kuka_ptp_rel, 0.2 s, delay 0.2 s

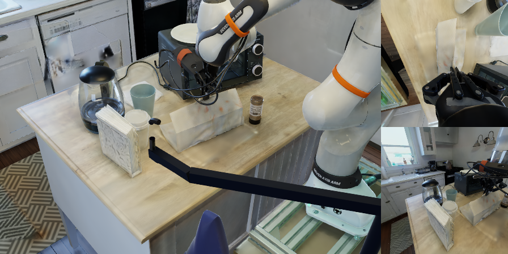R joints -28 -6 31 -147 2 148 104, 470 21 149, 10 -2 -99, 98 -20 10, 8. Camera -313 879 924, 55 -56 -62, -71 -71 0

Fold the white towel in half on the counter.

PTP_REL {A1 0.18, A2 5.64, A3 -1.30, A4 2.98, A5 -7.74, A6 2.49, A7 5.34}
GRIP(0.0)
